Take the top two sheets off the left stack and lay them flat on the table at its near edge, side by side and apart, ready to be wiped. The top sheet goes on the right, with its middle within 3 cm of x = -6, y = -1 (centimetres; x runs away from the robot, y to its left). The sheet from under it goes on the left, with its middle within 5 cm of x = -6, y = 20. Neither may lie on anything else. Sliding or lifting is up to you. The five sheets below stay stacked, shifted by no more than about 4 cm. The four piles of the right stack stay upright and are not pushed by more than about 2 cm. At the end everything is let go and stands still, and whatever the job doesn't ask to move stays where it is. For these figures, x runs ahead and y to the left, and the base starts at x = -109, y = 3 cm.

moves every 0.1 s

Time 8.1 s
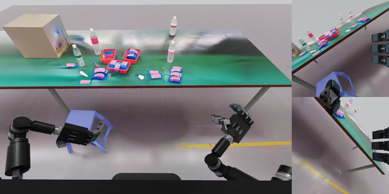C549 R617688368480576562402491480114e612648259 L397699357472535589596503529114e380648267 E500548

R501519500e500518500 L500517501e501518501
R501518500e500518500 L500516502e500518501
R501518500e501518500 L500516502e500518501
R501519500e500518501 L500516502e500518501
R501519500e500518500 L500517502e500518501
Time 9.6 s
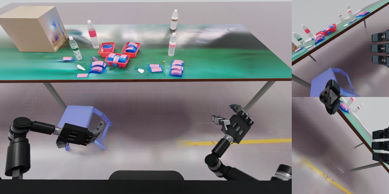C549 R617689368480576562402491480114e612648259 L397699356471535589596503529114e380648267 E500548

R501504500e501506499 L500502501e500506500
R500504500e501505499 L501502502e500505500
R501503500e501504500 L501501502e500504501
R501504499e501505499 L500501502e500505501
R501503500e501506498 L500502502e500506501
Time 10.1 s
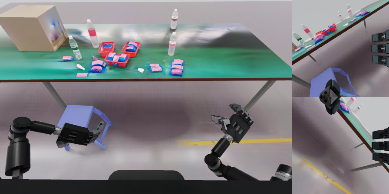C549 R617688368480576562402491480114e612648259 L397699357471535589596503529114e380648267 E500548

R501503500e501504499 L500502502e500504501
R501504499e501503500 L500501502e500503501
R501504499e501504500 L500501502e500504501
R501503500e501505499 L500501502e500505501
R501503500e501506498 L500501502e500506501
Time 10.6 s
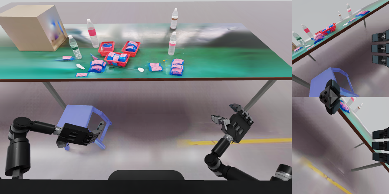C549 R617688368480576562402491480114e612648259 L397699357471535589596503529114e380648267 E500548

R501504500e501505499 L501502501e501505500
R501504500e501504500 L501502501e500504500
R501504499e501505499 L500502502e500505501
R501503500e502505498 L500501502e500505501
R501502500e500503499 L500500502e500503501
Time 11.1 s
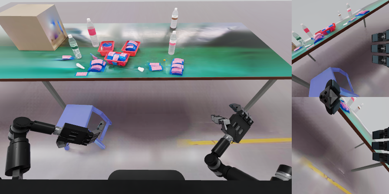C549 R617688368480576562402491480114e612648259 L397699357471535589596503529114e380648267 E500548

Re500501499 L500499502e500501501
Re501501500 L500499502e500501501
Re501501500 L500499502e500501501
Re500501500 Le500501501
hold
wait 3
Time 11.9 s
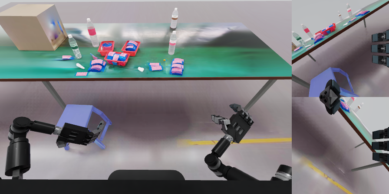C549 R617688368480576562402490480114e612648259 L397699357471535589596503529114e381648267 E500548

L499499501500494495460
L498499502499487490460
L497497505499483486508
L495495507499481484500
L493493510499477481500
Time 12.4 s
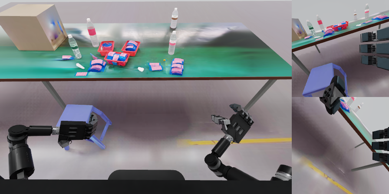C549 R617688368480576562402490480114e612648259 L395697359457545578582484555075e388649265 E500548

L493491511499476480500e515502491
L493491511499476480500e513502489
L492491511499475480500
L492492511498475480500
L492491512499475480500e523499493
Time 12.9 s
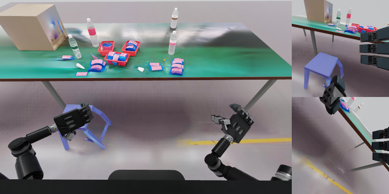C549 R617688368480576562402490480114e612648259 L391692366446566553538463585075e401649263 E500548

L492491512499476480500e521499490
L492492511499475479500
L492491511499475480500
L492491511499475480500e532493498
L492491512499476480500e528492496
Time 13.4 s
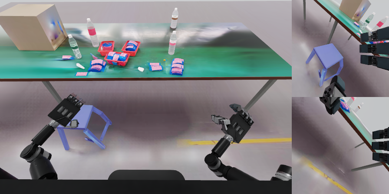C549 R617688368480576562402490480114e612648259 L386687372457586527481462590075e416646261 E500548

L493491512499475480500
L492492510498476482500
L495493509499479482500e527488503
L496495507499481484500e521490499
L497496505499483486500
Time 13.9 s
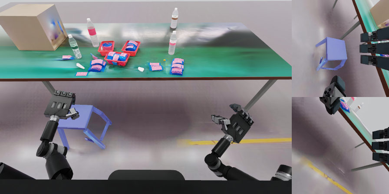C549 R617688368480576562402490480114e612648259 L383683377479597511437478574075e431639263 E500548

L498497504499484487500
L499497504500485488500e517489503
L500500502500492493500e505497496
hold
hold
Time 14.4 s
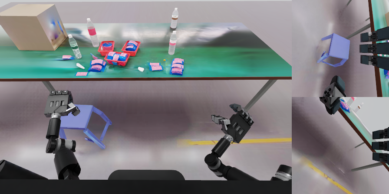C549 R617688368480576562402490480114e612648259 L382682378491599508423488563075e438635266 E500548

hold
B505500496
B510499491
B515499488
B518498485
B519498484
B519498483
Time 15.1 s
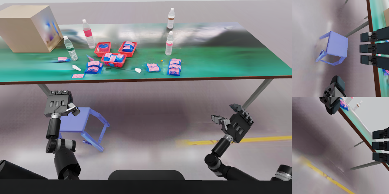C549 R617688368480576562402490480114e612648259 L382682378491599508423488563075e438635265 E500548

B520497483
B520497482
B520497482
B520497482
B520498482
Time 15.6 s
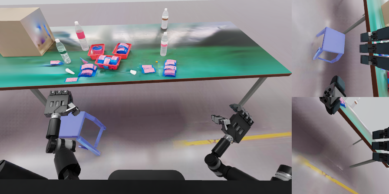C549 R617688368480576562402490480114e612648259 L382682378491599508423488563075e438635265 E500548

B520498482
B520498483
B520498483
B520497483
B519497482
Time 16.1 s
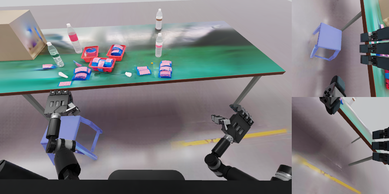C549 R617688368480576562402490480114e612648259 L382682378491599508423488563075e438635265 E500548

B519497482
B519498482
B520498482
B520498482
B520498483
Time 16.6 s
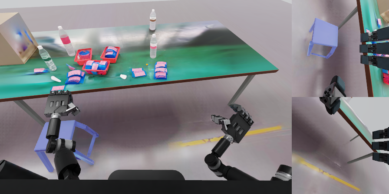C549 R617688368480576562402490480114e612648259 L382682378491599508423488563075e438635265 E500548

B520498483
B520498483
B520497482
B520497482
B520497482
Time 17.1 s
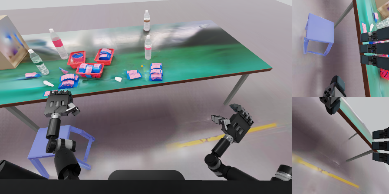C549 R617688368480576562402490480114e612648259 L382682378491599508423488563075e438635265 E500548

B520498482
B520498482
B520498483
B520498483
B520498483
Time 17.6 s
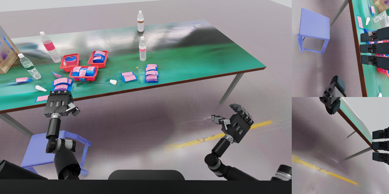C549 R617688368480576562402490480114e612648259 L382682378491599508423488563075e438635265 E500548

B520498482
B520498482
B520497482
B519497482
B520497482
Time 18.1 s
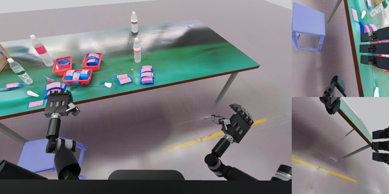C549 R617688368480576562402490480114e612648259 L382682378491599508423488563075e438635265 E500548

B520498482
B520498483
B520498483
B520498483
B520498482
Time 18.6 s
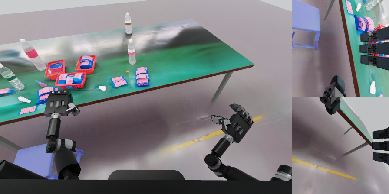C549 R617688368480576562402490480114e612648259 L382682378491599508423488563075e438635265 E500548

B520498482
B520498482
B520498482
B520498483
B519498483
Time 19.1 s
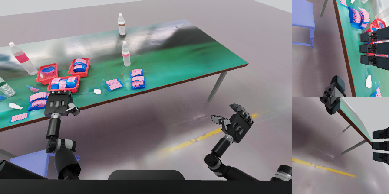C549 R617688368480576562402490480114e612648259 L382682378491599508423488563075e438635265 E500548

B519498483
B519498482
B520498482
B520498482
B520498482
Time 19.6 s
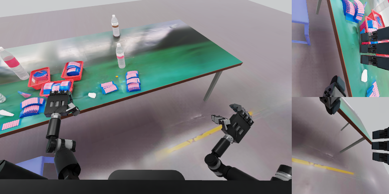C549 R617688368480576562402490480114e612648259 L382682378491599508423488563075e438635265 E500548

B520498482
B520498482
B520498483
B520498483
B520498483
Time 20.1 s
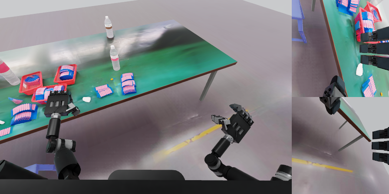C549 R617688368480576562402490480114e612648259 L382682378491599508423488563075e438635265 E500548

B520498482
B520498482
B520498482
B520498482
B520498482
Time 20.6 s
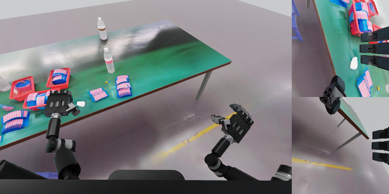C549 R617688368480576562402490480114e612648259 L382682378491599508423488563075e438635265 E500548

B520498483
B520498483
B520498483
B520498482
B520498482
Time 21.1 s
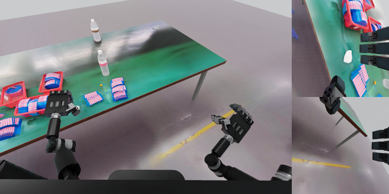C549 R617688368480576562402490480114e612648259 L382682378491599508423488563075e438635265 E500548

B520498482
B520498482
B520498482
B520498482
B520498482
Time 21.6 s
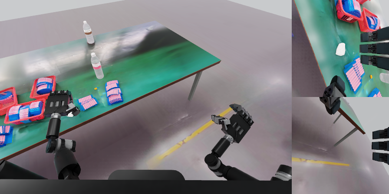C549 R617688368480576562402490480114e612648259 L382682378491599508423488563075e438635265 E500548

B520498483
B520498483
B520498482
B520498482
B520498482
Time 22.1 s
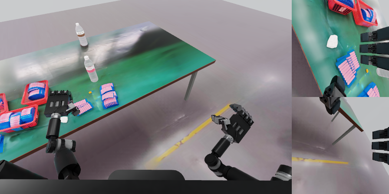C549 R617688368480576562402490480114e612648259 L382682378491599508423488563075e438635265 E500548

B520499482
B520499483
B520499483
B520498483
B520498482
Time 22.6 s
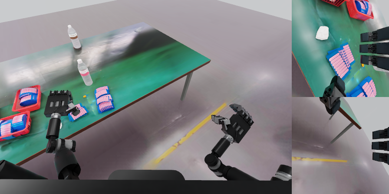C549 R617688368480576562402490480114e612648259 L382682378491599508423488563075e438635265 E500548

B520498482
B515499487
B510499491
B506500495
hold
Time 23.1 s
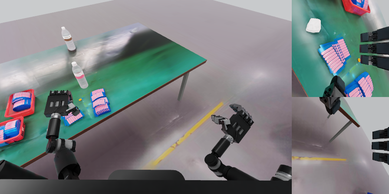C549 R617688368480576562402490480114e612648259 L382682378491599508423488563075e438635265 E500548

hold
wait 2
L498504497
L496507494499501501500
L493515489e484512483
L490521485e480514479
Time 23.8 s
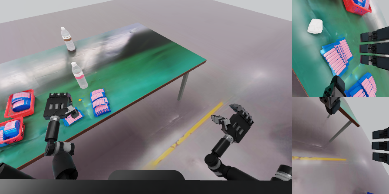C549 R617688368480576562402490480114e612648259 L380686375490599508424487563075e434638262 E500548

L490524488499501500500
L490524493
L492520498
L495515502e483509495
L497511502e483509491
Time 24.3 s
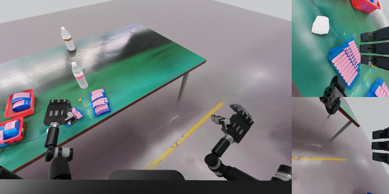C549 R617688368480576562402490480114e612648259 L376696373490599507424488564075e426642259 E500548

L498507502
L499504501
hold
hold
hold
L499503500501501501500
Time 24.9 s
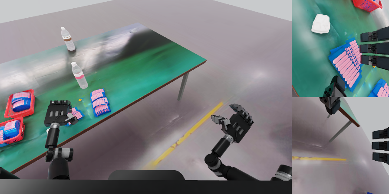C549 R617688368480576562402490480114e612648259 L376698373490599507425488564075e424643258 E500548

L499505501
L499506501
L500507500e491504496
L500506500e491504494
L500505500
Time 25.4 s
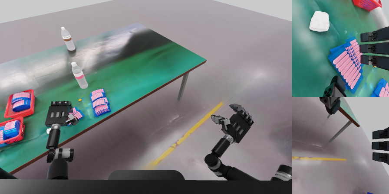C549 R617688368480576562402490480114e612648259 L376701374489599508425487565075e421644258 E500548

L499503500
hold
hold
hold
L500503500
L499506499500499499500
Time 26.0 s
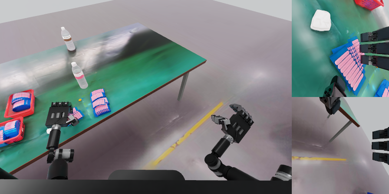C549 R617688368480576562402490480114e612648259 L376702373489599507425487565075e420644258 E500548

L499506500
L499504501
L497502502
L496502504
L497501504
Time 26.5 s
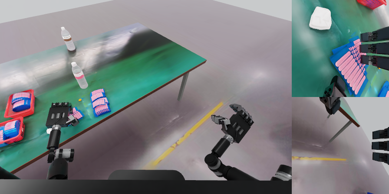C549 R617688368480576562402490480114e612648259 L375704374490599507425488564075e419645260 E500548

L497500504e494503500
L497500503e494502499
L498500503
hold
hold
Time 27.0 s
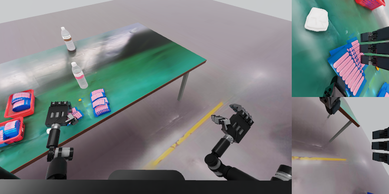C549 R617688368480576562402490480114e612648259 L373703376490599508424487564075e418645260 E500548

hold
hold
L499500500500500500476
L499500500500500500476
hold
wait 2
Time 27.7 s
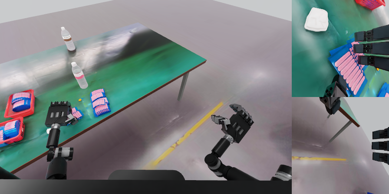C549 R617688368480576562402490480114e612648259 L373703376490599508424487564051e418645260 E500548

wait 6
L501499500
L501497500
L500493499
L500490499
L502490493
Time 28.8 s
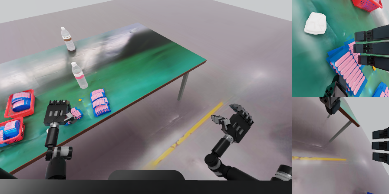C549 R617688368480576562402490480114e612648259 L373700375490599508424487564051e418645258 E500548

L504491487
L505496483
L505501482
L504501487
L503501491
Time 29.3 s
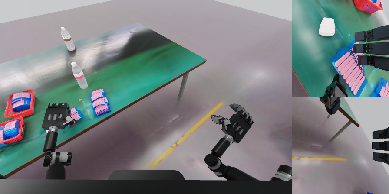C549 R617688368480576562402490480114e612648259 L376698368490599507425487564051e421644251 E500548

L501501496
hold
hold
hold
L501500496501501501500
L502501492502502502500
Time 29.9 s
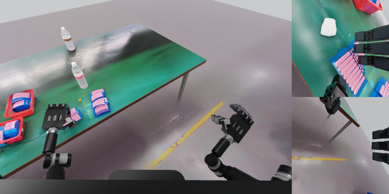C549 R617688368480576562402490480114e612648259 L376698366489599509425486565051e421643249 E500548

L505502485502504503500
L507502480503504503500
L507505475503504504500
L508507474503505504500
L506510483503504503500
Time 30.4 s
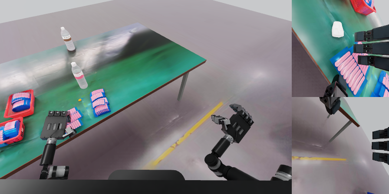C549 R617688368480576562402490480114e612648259 L379700355483597515432477569051e420643242 E500548

L503512491502503502500
L502509497
L500505499
L500503500
hold
